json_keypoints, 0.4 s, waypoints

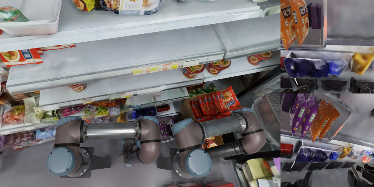R 295 -319 503, 41 67 -62, -66 69 30, 69. L 317 -35 451, 58 8 -81, -21 98 -5, 70. Camera -11 -29 1934, 41 -1 -91, 1 -100 2
{"right": {"points": [245.5, -398.6, 577.7, 324.4, -349.1, 490.0, 265.5, -288.0, 516.6]}, "left": {"points": [247.9, -44.7, 548.4, 307.9, 9.1, 448.8, 326.5, -78.6, 453.1]}}

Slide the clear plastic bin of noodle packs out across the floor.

{"right": {"points": [246.8, -386.9, 501.0, 325.1, -336.3, 413.1, 262.9, -276.7, 437.8]}, "left": {"points": [235.2, -59.0, 465.1, 295.9, -8.4, 364.4, 313.7, -96.0, 370.9]}}
